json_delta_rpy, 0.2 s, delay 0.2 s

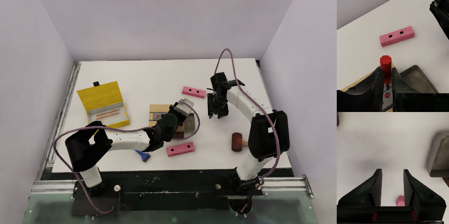R 316 -230 95, 26 1 -97, 2 100 1, 38. L 315 -65 177, 89 -44 -11, -46 -85 -25, 13. Camera -177 -4 944, 52 0 -85, -1 -100 0

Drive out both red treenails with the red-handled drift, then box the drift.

{"right": {"grip": 0.42}, "left": {"position": {"x": -0.1, "y": 0.6, "z": -0.4}, "rotation": {"roll": 0.2, "pitch": 0.0, "yaw": 0.4}, "grip": 0.00}}
